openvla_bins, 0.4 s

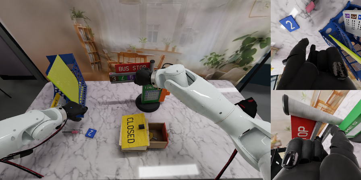R 47 -81 668, 10 6 99, 97 23 -11, 54, tips 4 -103 205, 11 -172 203, -3 -121 122, 12 -123 89, 27 -118 103. L -310 154 676, 25 64 72, -7 -73 68, 20, tips -10 123 214, -17 150 198, -22 118 121, -8 119 114, 8 117 107. Camera 704, 0 -68 -73

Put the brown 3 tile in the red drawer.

128 128 128 128 128 128 158 128 128 128 128 128 128 128 128 128 128 128 128 128 128 128 151 91 123 131 149 98 63 128 128 128 128 128 128 128 128 128 128 128 128 128 128 128
